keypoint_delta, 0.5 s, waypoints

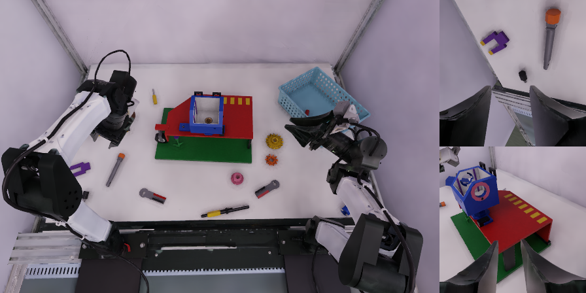R 214 586 384, -79 -13 60, 60 2 80, 25. L -357 681 379, -45 88 15, 83 47 -29, 41. Camera 837, 1 88 47, 100 -1 0

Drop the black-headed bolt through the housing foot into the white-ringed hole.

R500500500503500503497500496 L376577448585493408576544398
